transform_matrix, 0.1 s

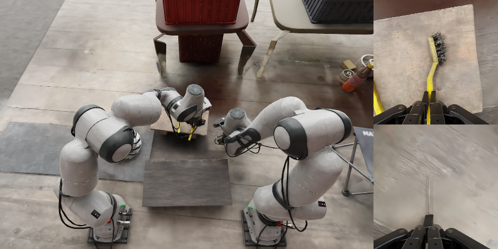R 383 -233 13, 0 0 -100, 44 -90 0, 3. L 451 -35 101, 0 0 -100, -27 -96 0, 7. Camera -108 -17 1210, 46 2 -89, 2 -100 -1
right matrix: 0.899 0.437 -0.001 0.383 0.437 -0.899 -0.003 -0.233 -0.002 0.003 -1.000 0.013; gripper: 0.003
left matrix: 0.964 -0.266 0.000 0.451 -0.266 -0.964 0.003 -0.035 -0.001 -0.003 -1.000 0.101; gripper: 0.007

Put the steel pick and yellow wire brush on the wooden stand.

right matrix: 0.900 0.436 0.000 0.382 0.436 -0.900 -0.005 -0.234 -0.002 0.005 -1.000 0.041; gripper: 0.000
left matrix: 0.964 -0.266 -0.001 0.451 -0.266 -0.964 0.004 -0.035 -0.002 -0.003 -1.000 0.117; gripper: 0.000
